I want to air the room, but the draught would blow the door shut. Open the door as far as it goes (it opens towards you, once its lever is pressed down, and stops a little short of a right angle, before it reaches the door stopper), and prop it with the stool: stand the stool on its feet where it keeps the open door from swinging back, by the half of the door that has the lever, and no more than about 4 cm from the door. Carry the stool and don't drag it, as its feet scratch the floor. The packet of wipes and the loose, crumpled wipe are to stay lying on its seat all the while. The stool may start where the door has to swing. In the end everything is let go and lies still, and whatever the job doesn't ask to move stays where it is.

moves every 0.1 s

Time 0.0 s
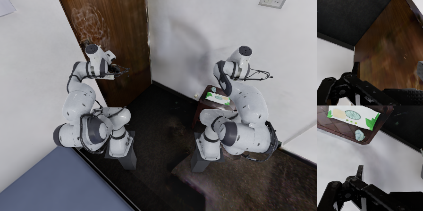C552 R616688466504587549400501505087e590644316 L410688473499588547400497504087e415645323

L499499503501502501500
L497497506501503503500
L494495512502506505500
L492493517503509507500
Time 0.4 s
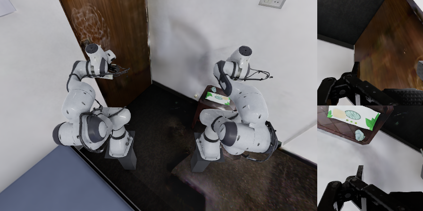C552 R616688466504587549400501505087e590644316 L409686475498587549401492509087e415644323

L489490522504512509500
L487489524504514511500
L487488525504514511494
L487489526504514511494
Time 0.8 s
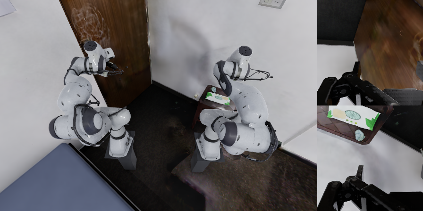C552 R616688466504587549400501505087e590644316 L403681486495583556408474530083e410638330

L487489525505514511494
L487488525505515511500
L487488525504514511500
L487488527504513511500
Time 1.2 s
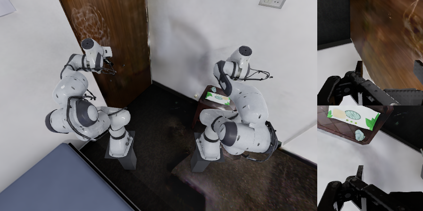C552 R616688466504587549400501505087e590644316 L398676496494578563422457546080e406634337

L486487530505509512500
L485487530505505513500
L489491519503502509500
L489491519503499509493
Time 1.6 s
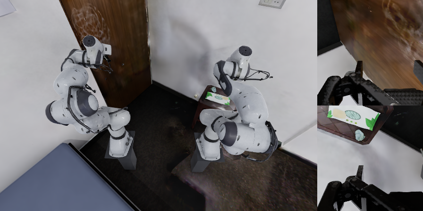C552 R616688466504587549400501505087e590644316 L393672506488573567432444548080e406629345

L486487524505498512493
L487489525505498511495
L489490526504498511500
L485487523505497511500
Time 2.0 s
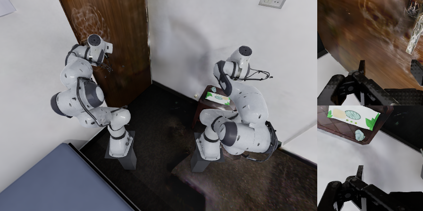C552 R616688466504587549400501505087e590644316 L388666516474564572443430542072e412624353

L486487523505496511500
L494496515502498506500
L494495511502499505495
L493493510503499505495
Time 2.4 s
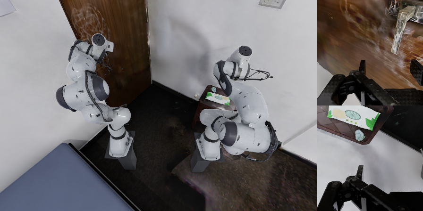C552 R616688466504587549400501505087e590644316 L384663522466558574449423538069e417621360

L493494513503498505500
L496497511502499504500
L495495508501499504500
L496497505501499503500
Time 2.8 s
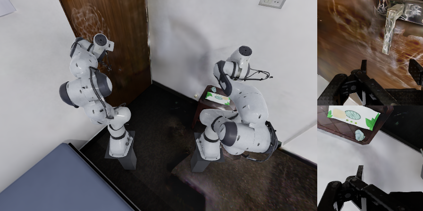C552 R616688466504587549400501505087e590644316 L382661526462554575453419535067e419620364

L497498506501499503500
L497498507501499503500
L496497507502499503500
L498497506
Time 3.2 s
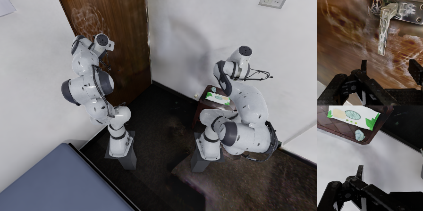C552 R616688466504587549400501505087e590644316 L381660528459552575456416533067e421620367

L499499503
hold
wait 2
L491510508500500500494
L483519515500500500494
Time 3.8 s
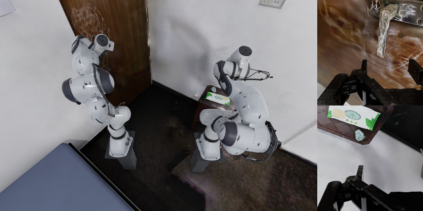C552 R616688466504587549400501505087e590644316 L379662530458551575456416533064e421619370

L479523523500500500490
L482520526500500500495
L490509517
L493508514501500500495
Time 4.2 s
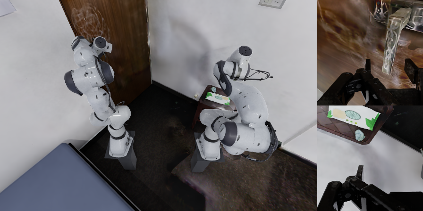C552 R616688466504587549400501505087e590644316 L372670539459552575456417533055e419618383

L493508513501500500495
L492508514500501500491
L495507513500501500495
L498500504500500500460
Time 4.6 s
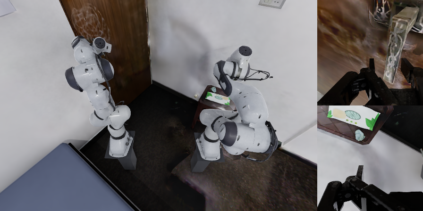C552 R616688466504587549400501505087e590644316 L370673543459552575456417534044e417618389

L500499500501500501460
L501499500500500500460
L501500499500500500467
L500500499500500500476
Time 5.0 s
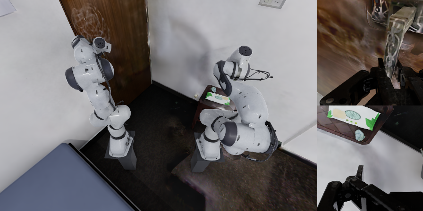C552 R616688466504587549400501505087e590644316 L370672544459551575457416533019e417618389

L501502499500500500481
L501502499500500500481
L501502499500500500481
L501502499
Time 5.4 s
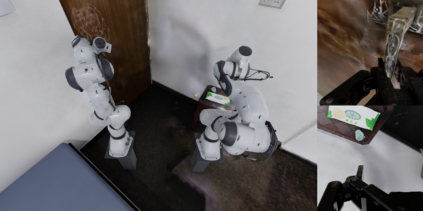C552 R616688466504587549400501505087e590644316 L370672544459551575457416533019e417618389

L501502499
L501502499
L501502499
L501506498494500504490
L500511498488500508490
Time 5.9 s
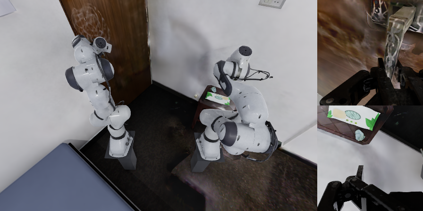C552 R616688466504587549400501505087e590644316 L369673543457553573461416537019e417618389

L500514497485499510490
L499514496485500511490
L499514495485500511490
L498514495484499511490
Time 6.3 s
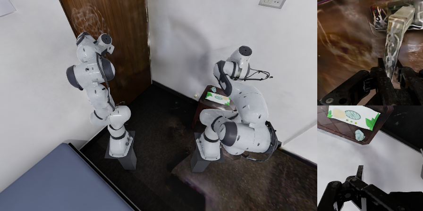C552 R616688466504587549400501505087e590644316 L369678542447559561475421555019e418618391

L497514495484499511490
L495513495485499510490
L496511496487500508490
L496510496489500507490
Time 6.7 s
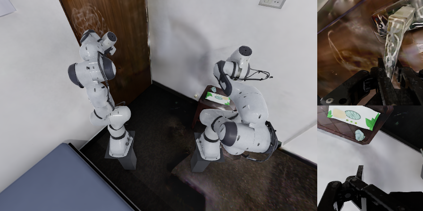C552 R616688466504587549400501505087e590644316 L367681540439562549484429569019e419619393

L502507495494499504490
L507505494498498501490
L516504489500497499490
L522504485500496499490
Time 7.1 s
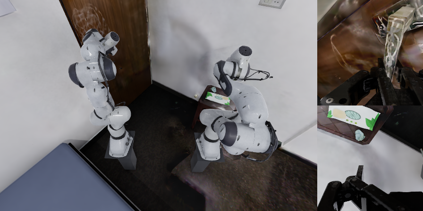C552 R616688466504587549400501505087e590644316 L370682537435561545485432571019e419619393

L529505481499495500490
L533505479499494500490
L535502482503494497490
L535500485508495494490
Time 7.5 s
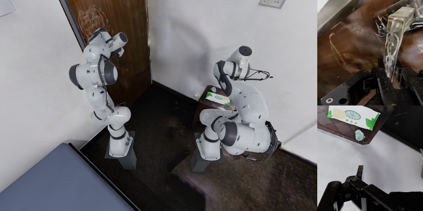C552 R616688466504587549400501505087e590644316 L383681530432561541477429567019e422618386

L530499488508496494490
L530500489507496495490
L532499489508495495490
L536499488509495494490
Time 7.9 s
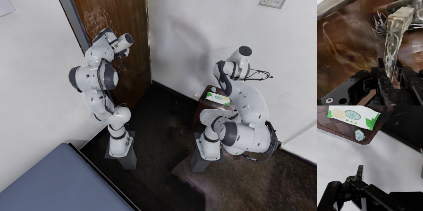C552 R616688466504587549400501505087e590644316 L395679526434560545467423555019e424618380

L525501491504497496490
L525501492504497497490
L525499493507495496490
L532498491509495496490
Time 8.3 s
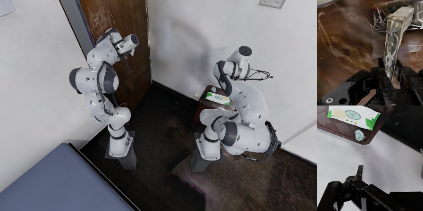C552 R616688466504587549400501505087e590644316 L405677523434559546460420545019e426618376

L540498489509495496490
L542498489509495496490
L538498491509495496490
L534498493509495496490
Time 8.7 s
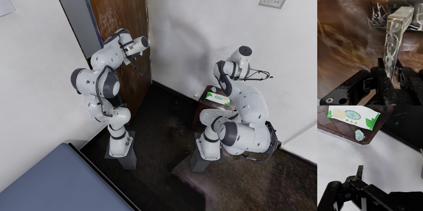C552 R616688466504587549400501505087e590644316 L422675518433556550453417530019e428619373

L532498494509495496490
L534497494509494496490
L537500494506494498490
L538502494502494499490
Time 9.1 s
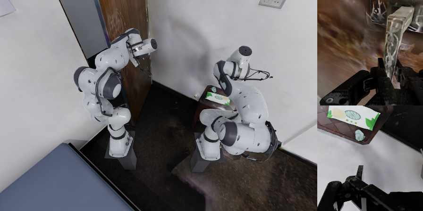C552 R616688466504587549400501505087e590644316 L435672516431552550448416516019e430619375

L536503495501494499490
L535503496500495499490
L535503497500494499490
L535504497499494499490
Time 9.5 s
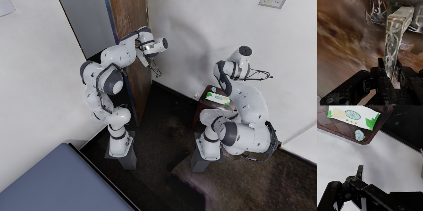C552 R616688466504587549400501505087e590644316 L449672513427552545447416511019e432619384

L537504498499494499490
L538504499499494499490
L536504500500494499490
L536504501500494500490
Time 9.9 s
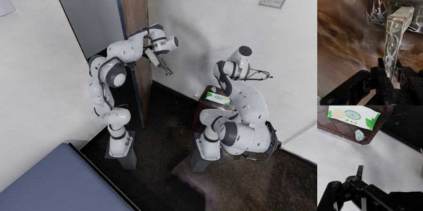C552 R616688466504587549400501505087e590644316 L464672512424552539446416506019e436621398

L536504502499494500490
L536504502499494500490
L537504503499494499490
L535504504500495499490
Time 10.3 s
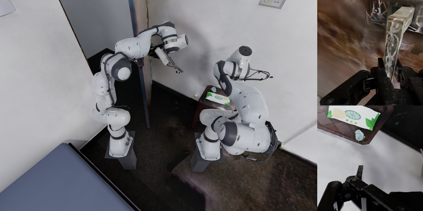C552 R616688466504587549400501505087e590644316 L478672513421552532446416502019e442627414

L531504504499495499490
L518504504500497499490
L514504504500497499490
L511503503500497500490
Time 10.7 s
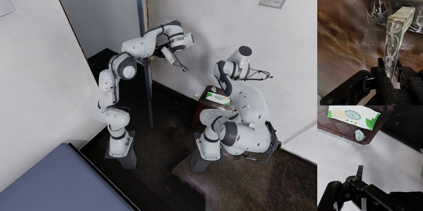C552 R616688466504587549400501505087e590644316 L486672513420552529446416499019e449633422

L513504504499497500490
L516504504
L513504504500499499490
L509503503
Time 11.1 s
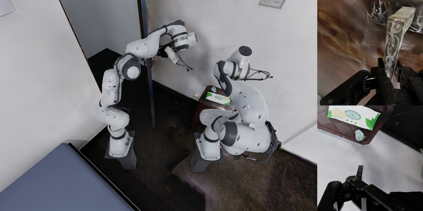C552 R616688466504587549400501505087e590644316 L491673514419552527446416498019e454638425

L506503503
L507504503499499500490
L508504504
L508503503
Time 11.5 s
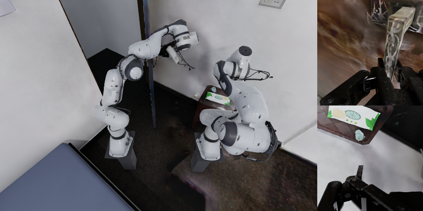C552 R616688466504587549400501505087e590644316 L494673514418552525446416497019e457641427

L505503503
L501503502
L499503502
L499503502
L499503502
L499503502
L499503502
L499503502
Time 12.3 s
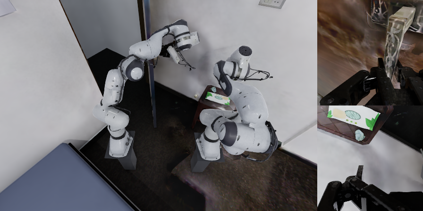C552 R616688466504587549400501505087e590644316 L495673514418552525446416497019e458642427

L500503502499499500534
L500503502499499500534
L501502502500499500534
L503499499500500500525
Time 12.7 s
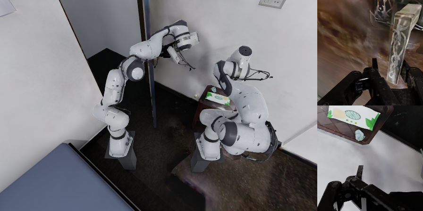C552 R616688466504587549400501505087e590644316 L495674515418552524446416497041e459643428

L508492496500500500516
L511490495500500500507
L516489490500502499500
L519488484499504498500
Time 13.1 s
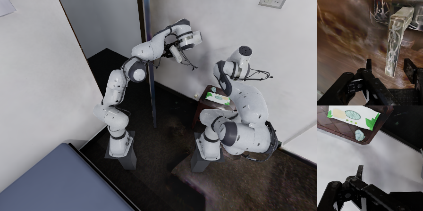C552 R616688466504587549400501505087e590644316 L499671513419553526445416498053e462645427

L516487475498509496493
L513490470497512494493
L503496466497515493489
L499501465497516492493
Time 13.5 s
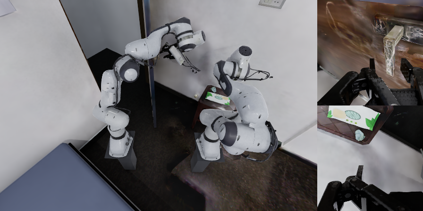C552 R616688466504587549400501505087e590644316 L506667500431561538439422513042e453632416

L496503478498510495495
L497501478498510496493
L502504473496513494493
L498501477498510495495
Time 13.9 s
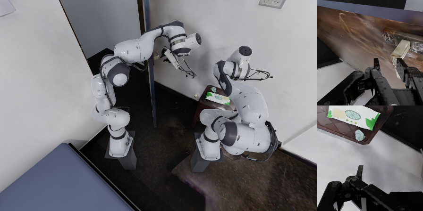C552 R616688466504587549400501505087e590644316 L506668490443568547436428527032e442623399

L495496473499510495494
L503504473496514493494
L499504480498510495500
L492500476499510496494
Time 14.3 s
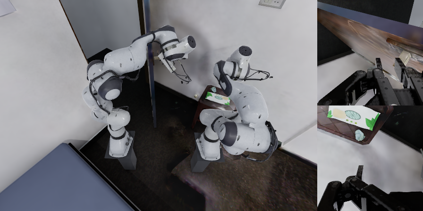C552 R616688466504587549400501505087e590644316 L505668480456573553437433539025e434620376

L495507477496514494494
L480513481497516491490
L470515481498515492494
L481515491498510495500
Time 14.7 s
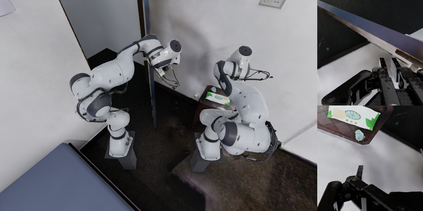C552 R616688466504587549400501505087e590644316 L499672473473578556440440553014e424622358

L482514499498508496495
L479514500498509497495
L468518499498510495500
L479512498499507496500
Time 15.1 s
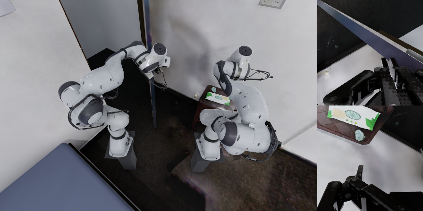C552 R616688466504587549400501505087e590644316 L488679474485581557444446562009e414626349

L483512498498506497494
L479514500498508497494
L468519501498510495500
L479512498499507496500
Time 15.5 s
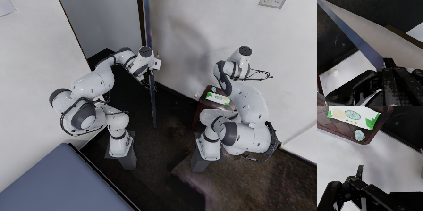C552 R616688466504587549400501505087e590644316 L478686474495583556448450569003e405630344

L486515501498508496500
L486519508498511496500
L480524509497511494490
L488524511498511494496
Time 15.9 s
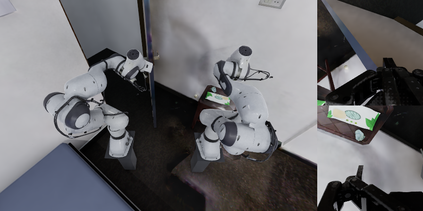C552 R616688466504587549400501505087e590644316 L471693477506584553454455577003e399632344

L498523515498512495496
L499526520498511495500
L502526521497511494500
L505524521497511494500
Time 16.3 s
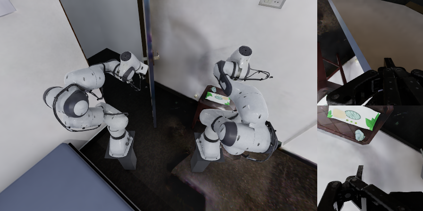C552 R616688466504587549400501505087e590644316 L470703484520585549464460584000e396628353

L506526523497512494500
L504517517499508497500
L505515516499508496500
L505519518498510496500
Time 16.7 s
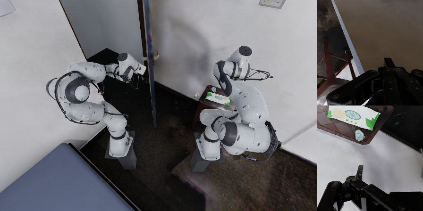C552 R616688466504587549400501505087e590644316 L472712491531584543473464589000e395624367

L504520518498508496500
L505513514499505497500
L505506508499505497500
L506506507499503498500
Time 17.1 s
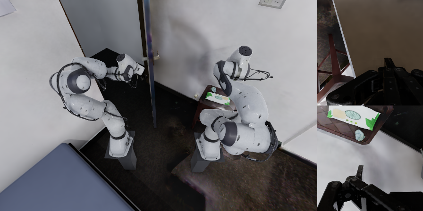C552 R616688466504587549400501505087e590644316 L473719496539584538480468593000e393623379

L514502505
L526498502499498500500
L528499503498496498500
L533499504498495497500
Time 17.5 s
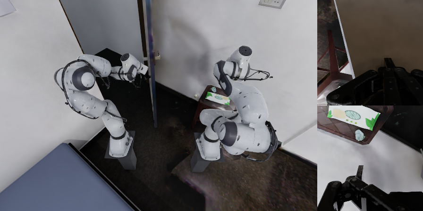C552 R616688466504587549400501505087e590644316 L481720498540584537476470592000e399621385

L541498503499494495500
L533498503499495497500
L530498504499495496500
L530498506498494496500
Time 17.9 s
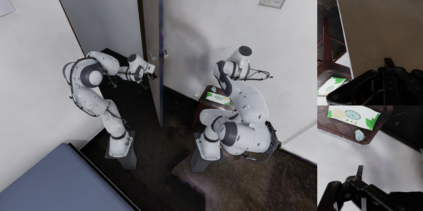C552 R616688466504587549400501505087e590644316 L494719499542582539466474590000e408619390

L537499506498494495500
L539500508498494495500
L536499509498494495500
L535499508498494495500
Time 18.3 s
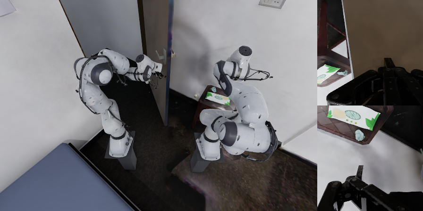C552 R616688466504587549400501505087e590644316 L509719502544580541456480587000e419619395

L536499509498494495500
L537499510499494494500
L536499511499494494500
L539498511499494494500
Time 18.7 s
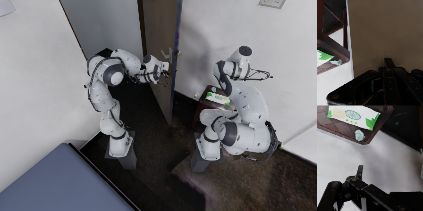C552 R616688466504587549400501505087e590644316 L523720505546577543446486583000e434621398

L538498512499494494500
L537499512498495494500
L536499512498495494500
L536499514498495494500
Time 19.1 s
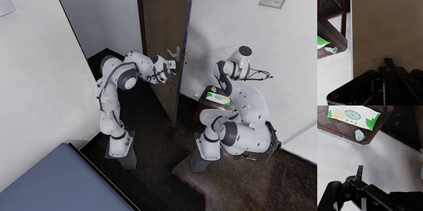C552 R616688466504587549400501505087e590644316 L537719510549574546438493578000e450625398

L537498514499494493500
L537499515499495493500
L537499515499495493500
L536498516498495493500
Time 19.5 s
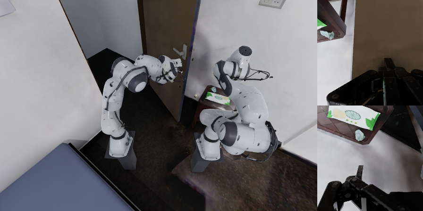C552 R616688466504587549400501505087e590644316 L551719516551570549431500572000e462631401

L536498516498495492500
L536499517498495492500
L536499518499495492500
L536499518499495493500
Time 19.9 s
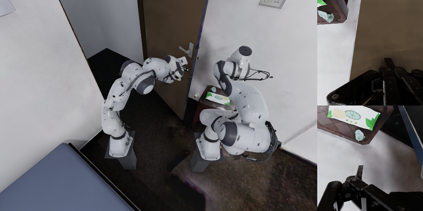C552 R616688466504587549400501505087e590644316 L564719524554566552425510566000e471639405

L536498519499495492500
L535498519498496492500
L522498511499498495500
L521499512499498495500
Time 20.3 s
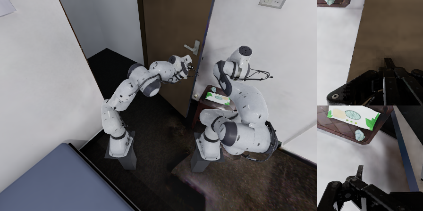C552 R616688466504587549400501505087e590644316 L575719530557562554423518561000e479649410

L526498514498496493500
L535499522499496492500
L523501513500498496500
L520498512499498495500
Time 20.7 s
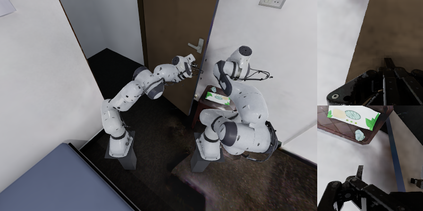C552 R616688466504587549400501505087e590644316 L584720537559558556421525556000e484658414

L522495513498497494500
L526499517499498494500
L516503511500499497500
L513498507500500497500
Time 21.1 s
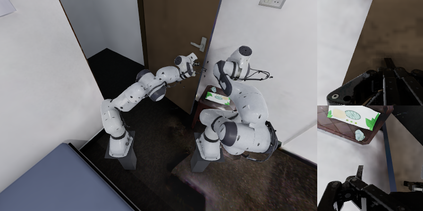C552 R616688466504587549400501505087e590644316 L591720542560555558421531553000e487667418

L513496506499499496500
L514499507499499497500
L511501507499499498500
L510498504
